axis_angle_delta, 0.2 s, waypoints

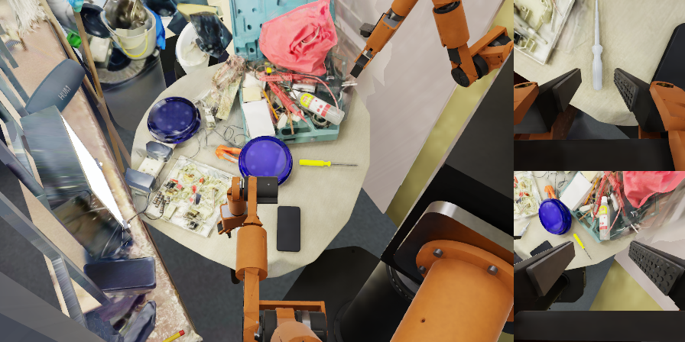R 372 -407 345, 24 0 -97, 0 -100 0, 73. L 432 56 43, 8 -9 -99, -69 -72 1, 47. Camera 97 430 1202, 31 -42 -86, -81 -59 0

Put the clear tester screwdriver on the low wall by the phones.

right position: 0.0 0.0 0.0; rotation: 0.24 -0.88 0.41 0.1
left position: 0.2 -0.4 -0.7; rotation: -0.98 0.03 0.20 0.1; gripper: 5.0
